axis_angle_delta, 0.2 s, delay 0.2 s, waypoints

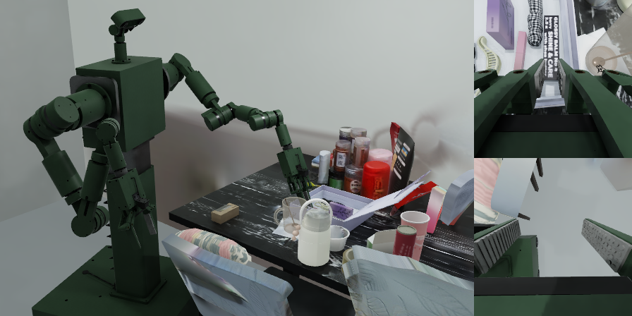R 320 -441 101, 31 -1 -95, -2 -100 0, 85. L 688 70 48, 43 -27 -86, -42 -90 8, 17. Camera 1033 -1614 854, -32 88 -34, 94 34 0

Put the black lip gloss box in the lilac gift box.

left position: 0.0 0.0 -1.6; rotation: 0.80 -0.01 -0.60 0.6; gripper: 1.6
